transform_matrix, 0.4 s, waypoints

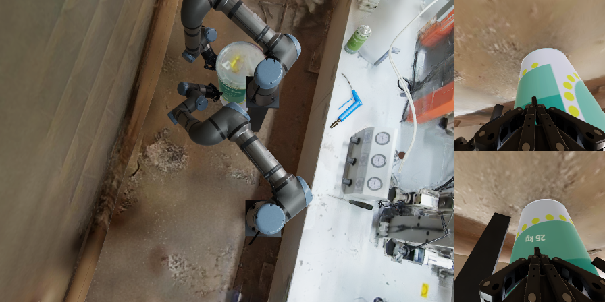R -215 436 -363, 66 21 -72, -35 93 -6, 0. L -239 582 -357, 44 -49 -76, 73 68 -1, 0. Camera -165 -284 1435, 0 20 -98, 100 2 0
right matrix: -0.665 -0.354 0.657 -0.215 -0.294 0.933 0.206 0.436 -0.686 -0.057 -0.725 -0.363; gripper: 0.000
left matrix: -0.520 0.734 0.437 -0.239 0.549 0.679 -0.487 0.582 -0.655 -0.013 -0.756 -0.357; gripper: 0.000

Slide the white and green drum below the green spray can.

right matrix: -0.661 -0.306 0.685 -0.192 -0.258 0.950 0.176 0.444 -0.705 -0.060 -0.707 -0.355
left matrix: -0.512 0.737 0.440 -0.216 0.551 0.676 -0.490 0.587 -0.659 -0.009 -0.752 -0.352
